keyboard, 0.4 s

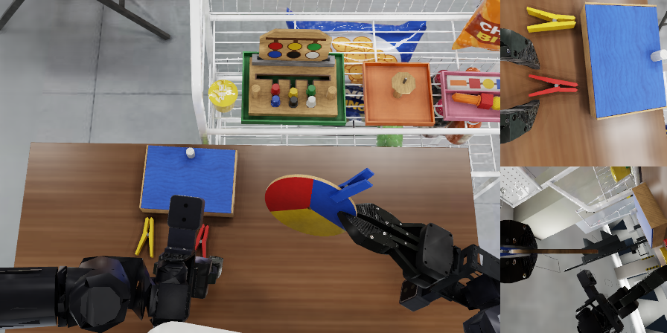R 142 843 196, -89 -24 40, -30 -35 -89, 6. L -95 1033 162, 5 94 33, 99 0 -16, 45. Camera 1070, 0 95 31, 100 0 0

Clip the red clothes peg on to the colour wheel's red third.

R> x6 L> f1 x45
